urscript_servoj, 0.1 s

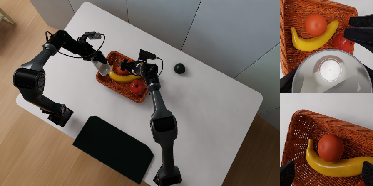R joints 43 133 -109 22 49 14, 369 116 129, 9 53 -85, 32 -82 -48, 89. L joints 17 92 -56 -42 66 25, 308 247 193, 13 -66 -74, 10 -73 67, 66. Camera 34 -137 1391, 19 11 -98, 50 -86 0
servoj([0.7574, 2.3126, -1.9029, 0.3826, 0.8625, 0.2490]) # right
rq_move(27) # right
servoj([0.3000, 1.5981, -0.9846, -0.7274, 1.1574, 0.4405]) # left
rq_move(87) # left

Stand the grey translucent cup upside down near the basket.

servoj([0.6484, 2.2044, -1.7772, 0.6457, 0.8616, 0.1210]) # right
rq_move(25) # right
servoj([0.2680, 1.6282, -1.0159, -0.8434, 1.1995, 0.2767]) # left
rq_move(100) # left
